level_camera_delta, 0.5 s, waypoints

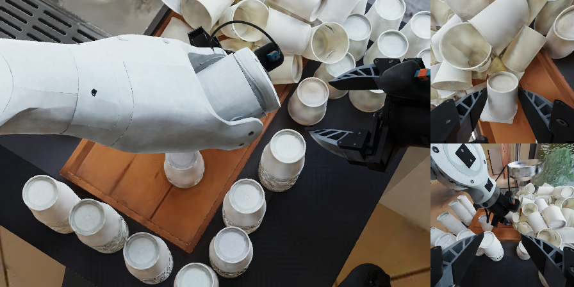R 141 771 263, -77 57 27, 42 15 89, 70. L 6 896 363, 0 88 47, 49 41 -77, 49. Camera 959, 0 96 28, 100 0 0

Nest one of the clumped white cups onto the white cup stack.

R500500500500500500501 L496476491496509484497
